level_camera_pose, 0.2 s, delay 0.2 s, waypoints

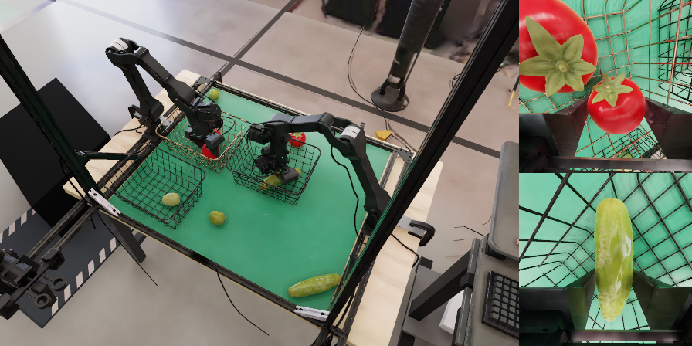R 76 1059 757, 8 98 -16, -41 18 89, 45. L -187 1050 872, 28 92 -27, 66 -39 -64, 68. Camera 1093, 0 81 59, 100 0 0
R519765439508598484459518589045 L453762468528592473566461436068

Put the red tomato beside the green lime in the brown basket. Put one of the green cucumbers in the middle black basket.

R519765439509598484458518589069 L453763468527592473567461436080
